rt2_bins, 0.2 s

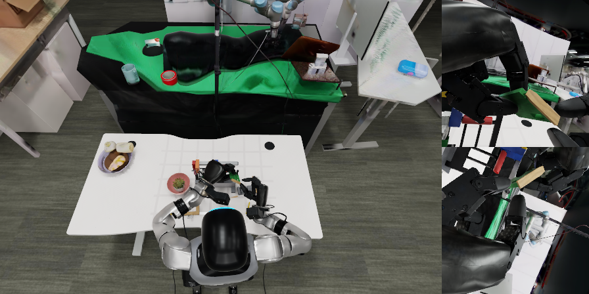R 288 -105 240, 60 80 5, 55 -45 70, 15, tips -8 76 126, 2 100 124, -44 50 62. L 327 -66 241, 21 -70 -68, -41 57 -72, 5, tips -13 -82 122, -11 -96 122, -52 -47 58. Camera -146 11 1138, 57 -3 -82, -7 -100 -1

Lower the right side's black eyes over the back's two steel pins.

0 125 124 128 128 128 128 200 128 128 128 128 128 128 128 128 128 128 128 128 128 128 128 255 128 128 128 128 128 128 128 128 128
